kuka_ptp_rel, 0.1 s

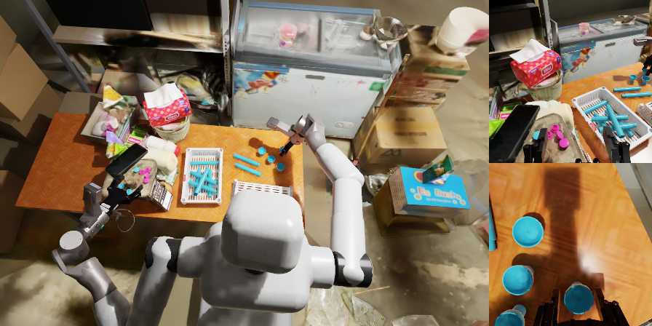R joints 78 9 -117 -29 57 30 48, 594 -122 34, 12 23 -97, 88 -47 -1, 45. L joints 51 16 -71 -123 -39 20 -66, 257 443 304, 90 -35 -27, -37 -93 -3, 70. Camera -125 30 1257, 46 2 -89, 7 -100 1

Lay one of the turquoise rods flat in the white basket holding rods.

R: PTP_REL {A1 0.25, A2 0.09, A3 0.06, A4 -0.41, A5 0.04, A6 0.26, A7 -0.10}
R: GRIP(45.4)
